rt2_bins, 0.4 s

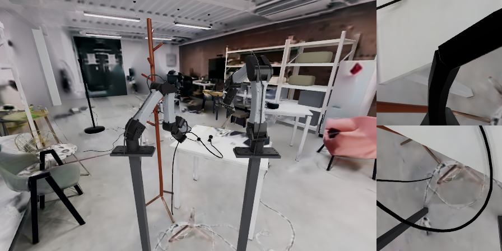R 364 -186 1100, 26 32 -91, 3 -94 -33, 92. L 384 90 896, 74 -18 -64, -54 -73 -42, 6. Camera -741 4 1407, 94 3 -34, 3 -100 0

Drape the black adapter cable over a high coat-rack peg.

0 118 121 134 115 117 140 0 133 144 161 149 132 122 255
